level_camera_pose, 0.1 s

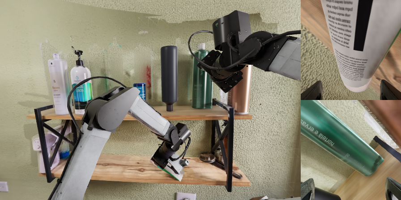R 231 -6 495, 25 16 96, 64 71 -28, 80. L 39 384 607, -20 71 67, -59 46 -66, 63. Camera 444, 0 16 99, 100 2 0
R558499374525516596564571472080 L510596402480571567441546434063

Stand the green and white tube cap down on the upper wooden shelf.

R558499374525516596565571472079 L509601402486578561439542433062
